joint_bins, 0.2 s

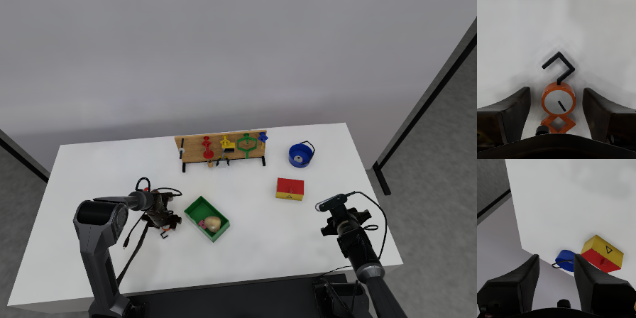R joints -9 55 -22 -28 28 -3, 223 -364 215, 59 -27 -76, -16 89 -44, 39. L joints -13 123 -57 3 28 -4, 318 238 13, 0 -1 -100, 17 99 -1, 56. Camera -89 -33 1042, 56 -3 -83, -8 -100 -2

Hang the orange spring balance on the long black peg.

128 128 128 128 128 128 101 128 128 128 124 128 132 134
